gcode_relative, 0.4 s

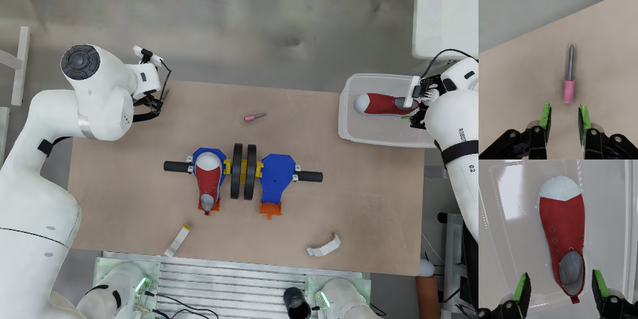R 681 -475 116, 19 8 -98, 98 -6 18, 67. L 646 309 61, 6 -2 -100, -39 -92 -1, 30. Camera 448 11 819, 5 0 -100, 8 -100 0

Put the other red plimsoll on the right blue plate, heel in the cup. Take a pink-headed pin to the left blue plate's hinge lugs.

T1 G91 G1 X6.6 Y-10.9 Z-5.2 A-0.1 B-0.5 C1.6 S67.2
T2 G91 G1 X1.8 Y-4.2 Z-1.7 A-0.3 B0.0 C-0.1 S30.2
